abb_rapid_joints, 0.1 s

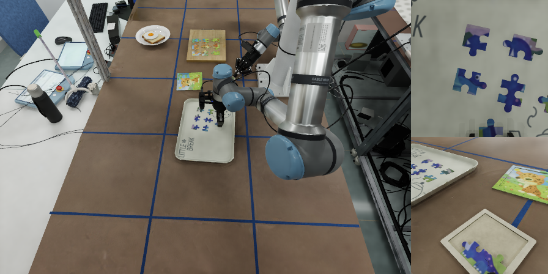R joints -5 -66 89 -36 46 46, 247 -23 18, 64 42 -64, 55 -84 0, 0. L joints -28 -97 -107 -109 -109 -74, 340 325 22, 1 0 -100, 4 -100 0, 40. Camera 375 1115 984, 3 -59 -81, -100 -3 -1
T_ROB_R: MoveAbsJ [-4.9,-65.6,88.9,-36.2,45.7,45.7], vmax, fine, tool0;
T_ROB_R: g_MoveTo 0.0;
T_ROB_L: MoveAbsJ [-27.8,-97.3,-106.6,-108.8,-108.7,-73.8], vmax, fine, tool0;
T_ROB_L: g_MoveTo 40.0;

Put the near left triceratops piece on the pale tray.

T_ROB_R: MoveAbsJ [-4.9,-65.7,88.8,-36.4,45.8,45.7], vmax, fine, tool0;
T_ROB_R: g_MoveTo 0.2;
T_ROB_L: MoveAbsJ [-27.8,-97.4,-106.3,-109.1,-108.8,-73.7], vmax, fine, tool0;
T_ROB_L: g_MoveTo 40.4;
